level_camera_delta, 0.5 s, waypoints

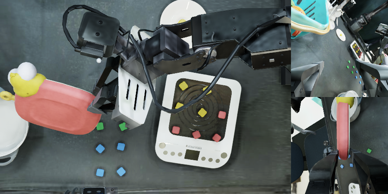R 1 685 -10, -63 70 -34, 18 55 81, 18. L -188 742 130, 93 37 3, 32 -74 -59, 62. Camera 884, 11 99 0, 99 -11 0

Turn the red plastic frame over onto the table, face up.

R521492528524472477482 L525486466458504485500
